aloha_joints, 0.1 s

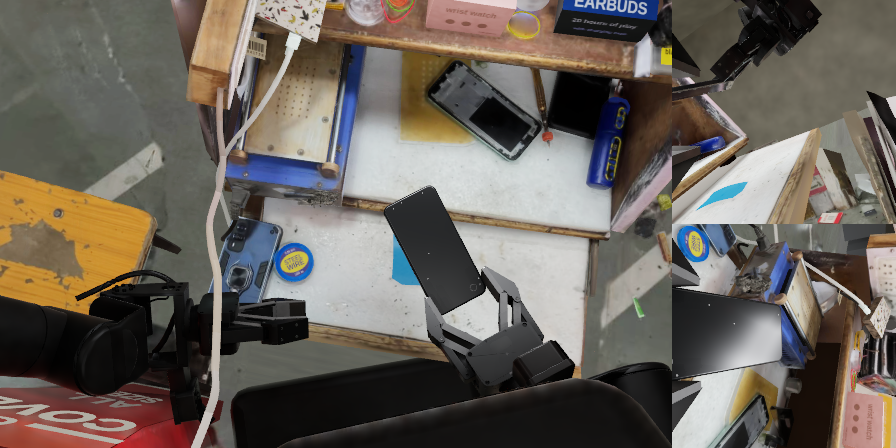R joints -25 -66 110 -134 -24 -18 -72, 209 -125 173, 89 28 -35, 30 -95 2, 70. L joints 96 142 17 -104 -60 29 57, 211 69 118, -11 -99 -9, 43 3 -90, 53. Camera 152 31 864, 23 -4 -97, -16 -99 0
[1.674, 2.475, 0.290, -1.812, -1.053, 0.513, 0.987, 0.49, -0.443, -1.153, 1.915, -2.337, -0.418, -0.315, -1.252, 0.66]

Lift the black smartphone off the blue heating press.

[1.684, 2.477, 0.308, -1.824, -1.047, 0.521, 0.964, 0.51, -0.441, -1.154, 1.916, -2.336, -0.416, -0.317, -1.250, 0.47]
